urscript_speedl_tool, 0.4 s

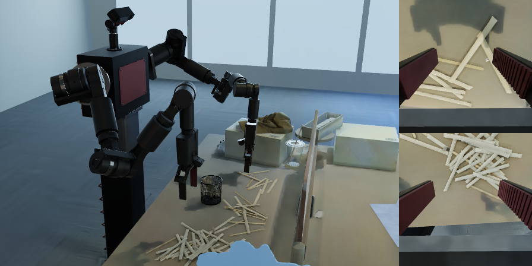R -37 704 1337, 1 100 2, -36 2 -93, 86. L 218 837 1830, -6 100 -6, 21 7 97, 77. Camera 885, 0 34 94, 100 0 0

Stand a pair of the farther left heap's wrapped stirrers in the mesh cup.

speedl(in_tool([0.000, 0.000, 0.000, 0.00, 0.00, 0.00]), a=5) # right
rq_move(0) # right
speedl(in_tool([-0.014, 0.058, 0.056, -0.16, -0.06, 0.31]), a=5) # left
rq_move(22) # left
